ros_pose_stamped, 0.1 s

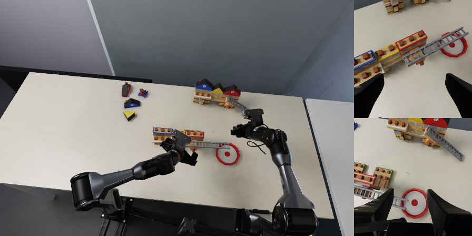R 346 -218 247, 57 25 -78, 24 -96 -14, 56. L 235 29 211, 59 -28 -76, -44 -90 0, 97. Camera -120 43 1056, 51 3 -86, 10 -99 3
right_pose: {position: {x: 0.3457, y: -0.2180, z: 0.2470}, orientation: {x: -0.940, y: -0.093, z: -0.312, w: 0.105}}
right_gripper: {position: 0.0555}
left_pose: {position: {x: 0.2354, y: 0.0292, z: 0.2107}, orientation: {x: 0.914, y: -0.211, z: 0.339, w: 0.077}}
left_gripper: {position: 0.0973}

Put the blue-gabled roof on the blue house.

right_pose: {position: {x: 0.3457, y: -0.2181, z: 0.2469}, orientation: {x: -0.940, y: -0.093, z: -0.312, w: 0.104}}
right_gripper: {position: 0.0554}
left_pose: {position: {x: 0.2493, y: 0.0684, z: 0.2145}, orientation: {x: 0.923, y: -0.171, z: 0.339, w: 0.070}}
left_gripper: {position: 0.0974}
